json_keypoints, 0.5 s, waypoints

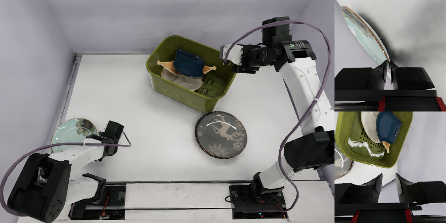R 427 -234 290, 57 40 -72, 79 -4 61, 41. L 174 378 18, 34 59 -73, -44 -59 -68, 9. Camera -108 43 854, 49 0 -87, -1 -100 0
{"right": {"points": [358.2, -282.0, 375.9, 402.2, -232.4, 271.2, 450.8, -234.7, 308.6]}, "left": {"points": [132.7, 308.0, 106.3, 167.3, 369.7, 8.2, 180.1, 387.1, 28.0]}}

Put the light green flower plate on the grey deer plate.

{"right": {"points": [337.6, -310.9, 382.1, 381.3, -271.3, 273.0, 432.1, -279.3, 308.3]}, "left": {"points": [128.3, 302.3, 119.1, 165.2, 371.4, 27.6, 173.4, 382.9, 41.7]}}
